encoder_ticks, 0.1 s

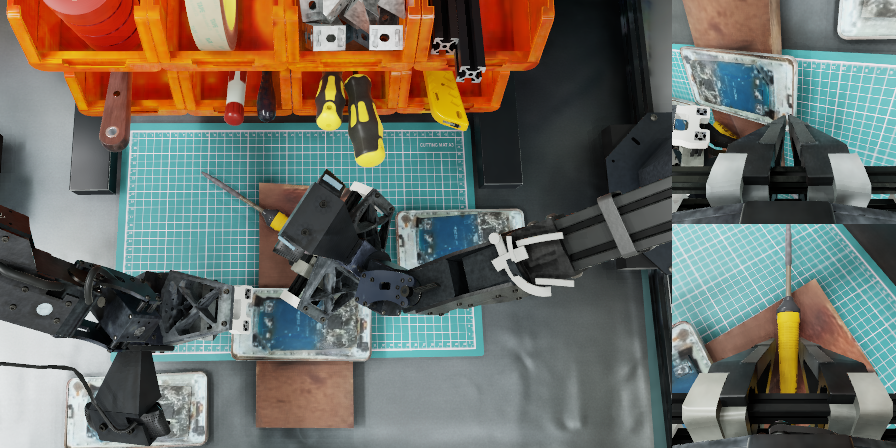R joints 19 25 23 -73 35 112, -44 11 37, 39 58 -72, 83 -55 2, 19. L joints -24 6 36 21 24 51, -136 96 60, -5 -43 -90, 3 90 -43, 0. Camera -151 -9 689, 18 -4 -98, -2 -100 3
2267,2327,2307,1221,2452,3324,19,1771,2118,2461,2281,2326,2625,0

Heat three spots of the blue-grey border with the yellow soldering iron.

2271,2310,2305,1246,2460,3298,0,1771,2118,2461,2281,2326,2625,0
